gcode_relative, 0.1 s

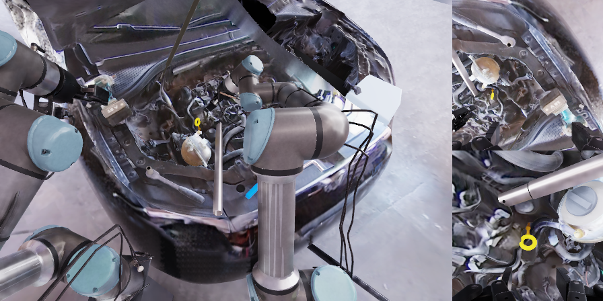R 713 92 86, 10 56 -82, -93 34 12, 57. L 372 363 425, 50 1 -86, -2 100 0, 88. Camera -101 -27 925, 57 3 -82, 8 -100 2

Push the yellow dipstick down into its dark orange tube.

T1 G91 G1 X0.0 Y0.3 Z-0.7
